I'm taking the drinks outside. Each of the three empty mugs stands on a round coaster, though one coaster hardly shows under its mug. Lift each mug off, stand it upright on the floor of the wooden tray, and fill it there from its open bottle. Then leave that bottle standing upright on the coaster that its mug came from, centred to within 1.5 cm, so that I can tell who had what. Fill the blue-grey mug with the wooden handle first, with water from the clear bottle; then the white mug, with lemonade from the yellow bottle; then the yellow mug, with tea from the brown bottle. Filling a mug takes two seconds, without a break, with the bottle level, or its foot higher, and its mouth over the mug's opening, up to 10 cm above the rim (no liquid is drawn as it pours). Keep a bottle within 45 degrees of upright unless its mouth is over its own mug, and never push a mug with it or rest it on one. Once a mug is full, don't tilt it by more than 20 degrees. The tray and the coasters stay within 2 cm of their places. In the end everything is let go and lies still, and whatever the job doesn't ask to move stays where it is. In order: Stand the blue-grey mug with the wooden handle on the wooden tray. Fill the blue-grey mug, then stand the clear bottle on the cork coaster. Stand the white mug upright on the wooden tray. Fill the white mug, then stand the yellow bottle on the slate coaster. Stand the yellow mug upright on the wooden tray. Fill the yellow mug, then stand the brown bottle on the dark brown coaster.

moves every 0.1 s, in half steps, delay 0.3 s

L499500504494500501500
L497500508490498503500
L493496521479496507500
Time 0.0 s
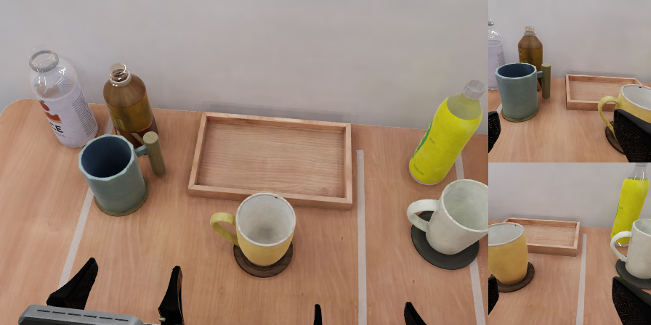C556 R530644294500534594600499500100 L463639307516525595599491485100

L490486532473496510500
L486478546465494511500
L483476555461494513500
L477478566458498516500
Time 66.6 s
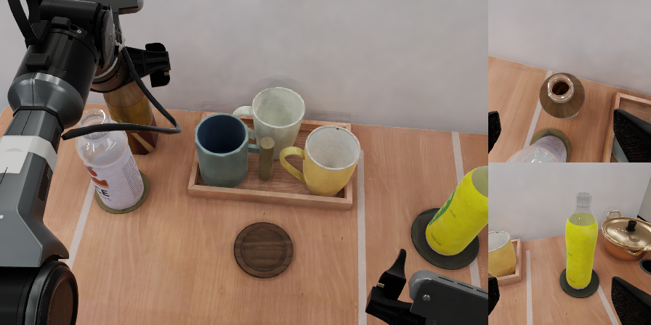C556 R551628300533540585593501463099 L451626369491585551599500516099

hold
hold
hold
hold
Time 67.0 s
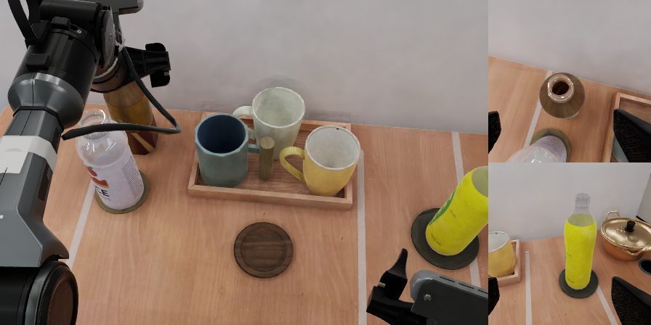C556 R551628300534540585593501463099 L451626369491585551599500516099

hold
hold
L498518512
L495536523
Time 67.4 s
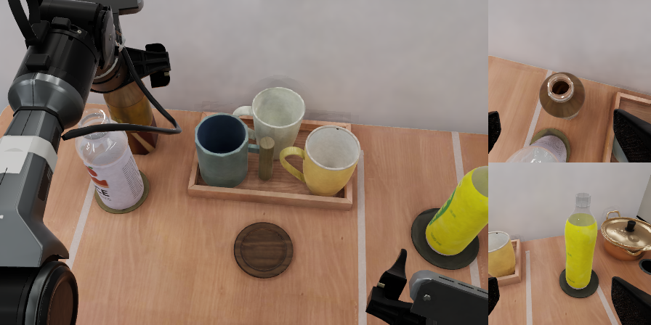C556 R551628300534541585593501463099 L451627369491585551599500516099

L493558539
L491572550
L491552538
L487544534
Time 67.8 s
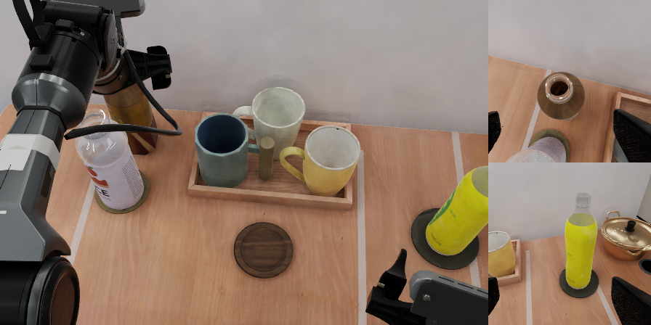C556 R551628300534541585593501463099 L451630370492586551599500516099

L483540535
L481540535
L482538531
L485526522
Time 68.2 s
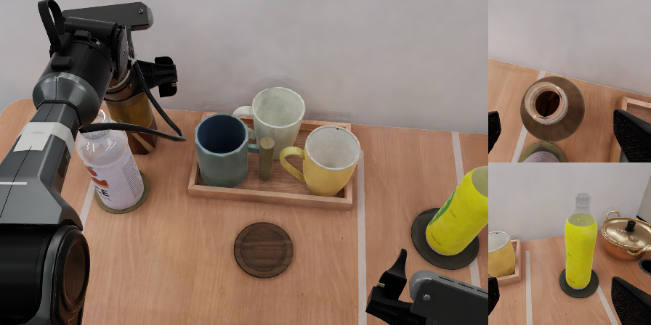C556 R551628300534541585593501463099 L451639375492586550599500515099

L484516516
L487508510502500502460
L489504508502500502460
L491502507502500502460
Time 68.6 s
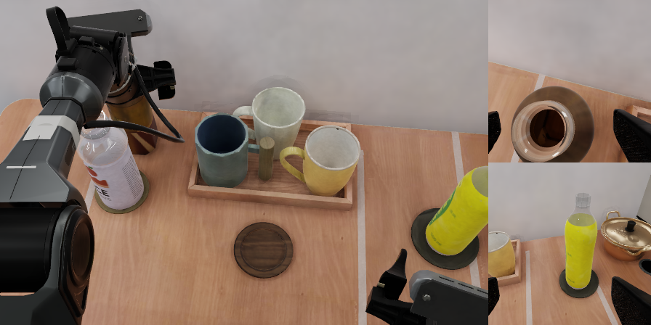C556 R551628300534541585593501463099 L450645379492586550599500516099

L491502507502500502460
L491502507502500502460
L493502505502500502460
L493502505502500500460
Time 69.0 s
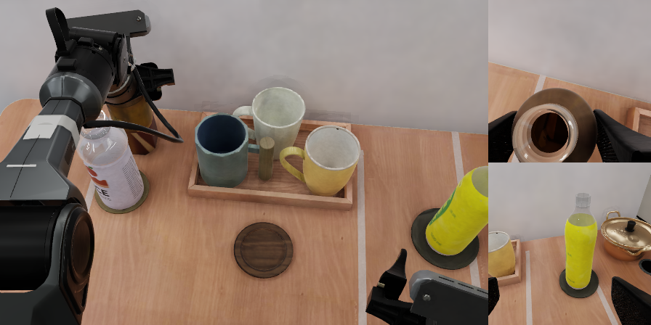C556 R551628300534541585593501463099 L449645379492586550599500516063

L499486504
L505470503
L504440501
L504412499
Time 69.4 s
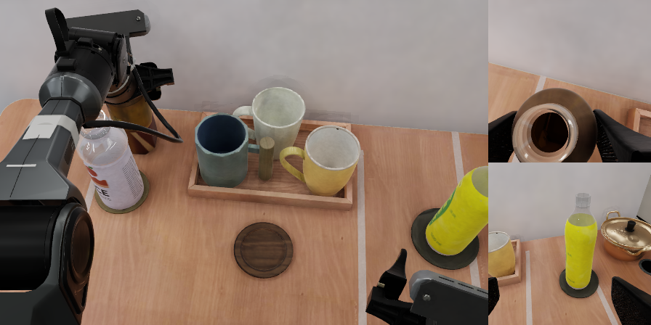C556 R551628300534541585593501463099 L449645380492586551599500516063

L504416501
L505428505510500501490
L507446507512500500490
L505452505512500498490
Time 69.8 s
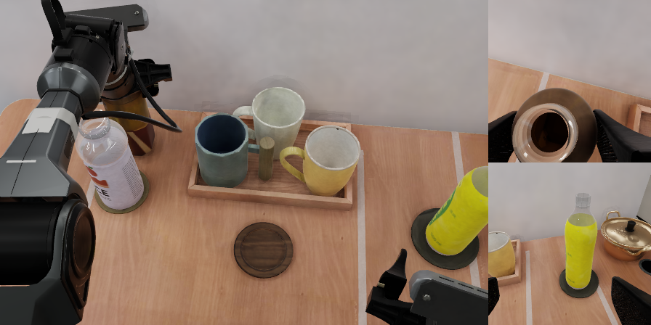C556 R551628300534541585593501463099 L448642379491588546599502517063

L507450507512502498490
L507450507512502498490
L505456507512500500490
L505466505510500501490
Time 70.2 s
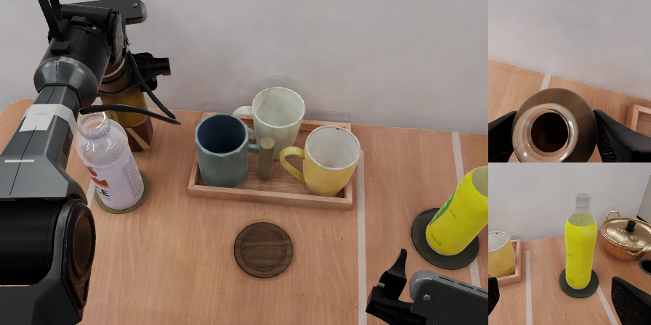C556 R551628300534541585593501463099 L448641379491588546599502517063

L505482503
L505494503
L503498504
hold
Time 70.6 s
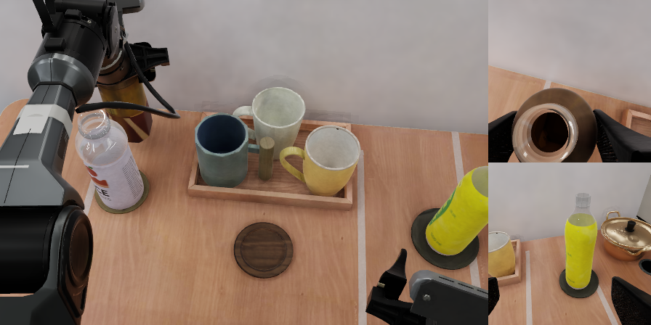C556 R551628300534541585593501463099 L448635379491586550599501517063

hold
hold
hold
hold
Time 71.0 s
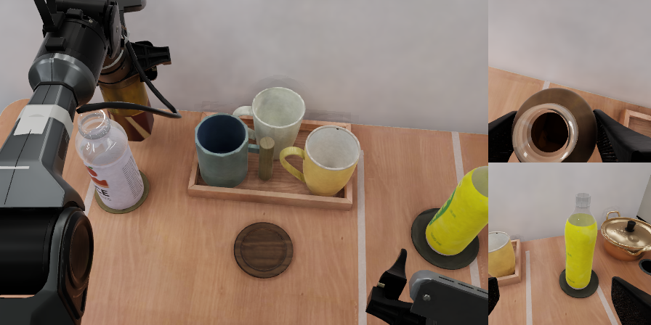C556 R551628300534541585593501463099 L449635379491586550599500517063

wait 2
L516478498504502497490
L535454493508504497490
L569422486513508492490
L594398479517510490490
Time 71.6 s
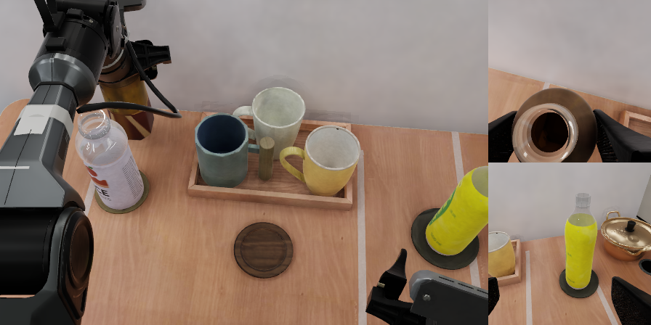C556 R551628300534541585593501463099 L449635380491586551599500516063

L615394472516514486490
L627400470516516482490
L635418469511518480490
L641434468509520479490
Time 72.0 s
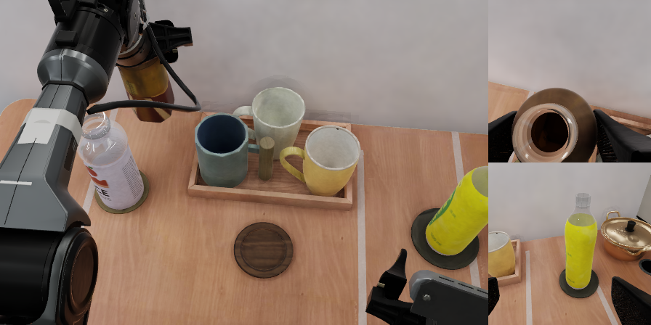C556 R551628300534541585593501463099 L461622379497581558599496511063

L649454469505520475490
L655468470502520473490
L660488472500520474490
L662506475496518474490
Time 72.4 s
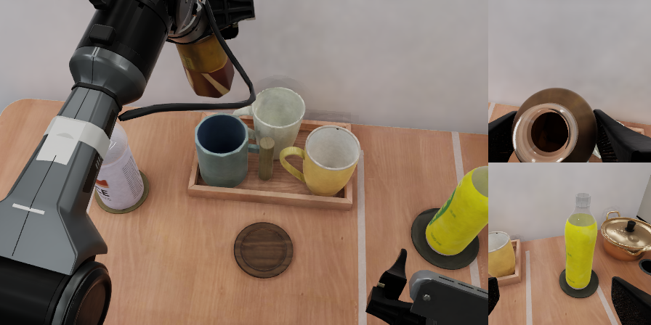C556 R551628300534541585593501463099 L483607376511575565599486500063

L664526475492516475490
L662534471493514477490
L654548462489514479490
L647558453487516482490
